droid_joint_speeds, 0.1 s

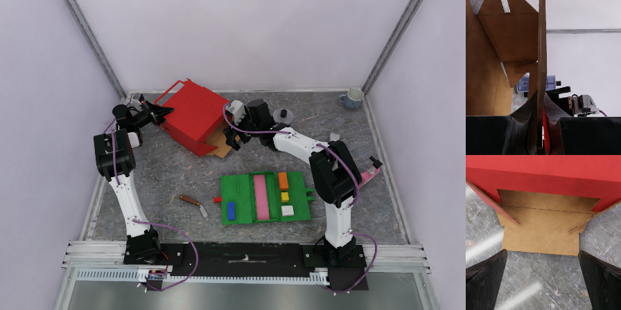R joints 32 115 82 -2 -21 -14, 428 34 116, 45 72 -54, 85 -53 -1, 85. L joints 17 138 83 55 66 -89, 544 292 126, 65 -76 -1, -1 -2 100, 2. Camera -153 -5 970, 50 4 -87, 2 -100 -4

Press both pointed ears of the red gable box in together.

[0.31, 0.10, 0.01, 0.17, 0.33, 0.24, 0.00, 0.00, 0.00, 0.00, 0.00, 0.00, 0.00, 1.00]
